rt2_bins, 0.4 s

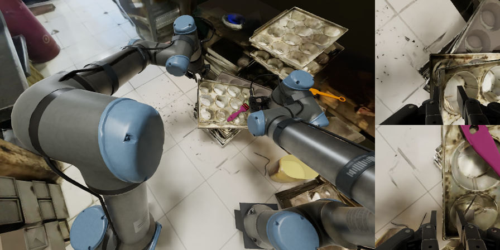R 436 -312 331, 3 9 -100, 100 2 3, 27. L 652 -36 398, 13 -22 -97, 1 -98 22, 24. Camera 76 1 1005, 45 2 -89, 3 -100 -1

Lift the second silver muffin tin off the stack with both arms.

0 128 126 122 128 128 128 177 135 127 122 128 127 127 185
